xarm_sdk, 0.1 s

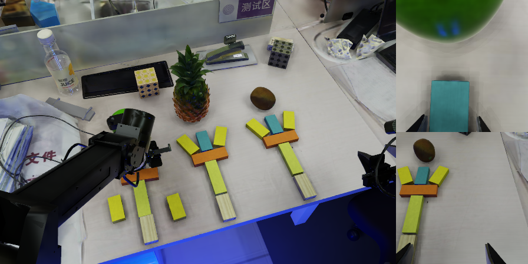R 241 -379 161, 82 1 -57, 0 -100 -1, 59. L 441 90 19, 49 1 -87, 0 -100 -1, 37. Camera 3 52 720, 56 -15 -82, -27 -96 0
right.set_servo_cartesian([241.2, -378.6, 161.3, -178.8, -55.2, -0.8])
right.set_gripper_position(576)
left.set_servo_cartesian([440.7, 89.7, 18.7, -179.6, -29.1, -0.2])
left.set_gripper_position(357)

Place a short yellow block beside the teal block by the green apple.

right.set_servo_cartesian([241.3, -378.5, 161.2, -178.8, -55.2, -0.8])
right.set_gripper_position(577)
left.set_servo_cartesian([418.9, 95.0, 45.4, -179.7, -29.2, 0.4])
left.set_gripper_position(445)
